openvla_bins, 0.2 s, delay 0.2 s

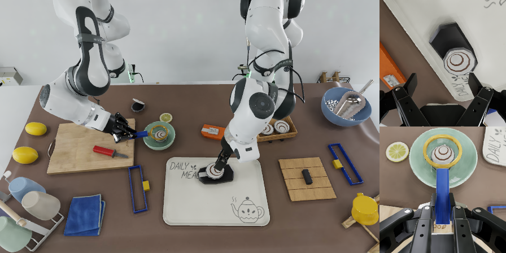R -224 30 961, 60 35 73, 23 79 -57, 20. L 115 115 896, -19 49 85, -46 72 -52, 86. Camera 891, 1 -58 -81

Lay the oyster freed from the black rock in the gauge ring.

128 128 128 128 128 128 1 124 130 126 128 128 128 250
